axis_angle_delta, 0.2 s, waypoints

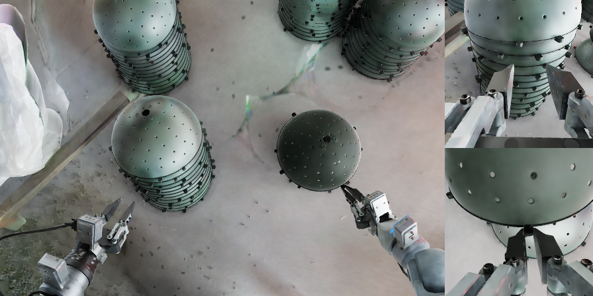R 410 -250 127, 59 55 -59, 68 -74 -1, 10. L 251 241 292, 84 -21 -50, -10 -97 24, 32. Camera 145 10 1332, 25 5 -97, 19 -98 0

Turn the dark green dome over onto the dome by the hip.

right position: 0.4 -0.4 -1.3; rotation: -0.98 -0.14 0.13 0.2; gripper: 0.0
left position: 0.0 0.0 0.0; rotation: 0.68 0.71 0.21 0.1; gripper: 3.2
